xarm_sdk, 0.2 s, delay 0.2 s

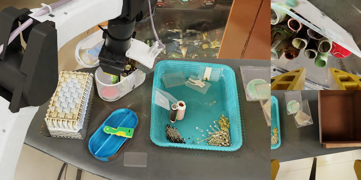R 275 -352 304, 47 1 -88, -1 -100 -1, 94. L 424 157 84, 12 16 -98, -99 7 -11, 27. Camera -124 -1 709, 60 12 -79, 18 -98 0
right.set_servo_cartesian([274.5, -351.7, 304.5, -179.3, -28.3, -0.8])
right.set_gripper_position(849)
left.set_servo_cartesian([424.4, 156.9, 84.5, -173.6, 9.8, -92.8])
left.set_gripper_position(243)

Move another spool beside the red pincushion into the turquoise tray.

right.set_servo_cartesian([274.7, -351.8, 304.6, -179.3, -28.4, -0.8])
right.set_gripper_position(850)
left.set_servo_cartesian([418.7, 158.8, 66.8, -174.9, 10.3, -93.1])
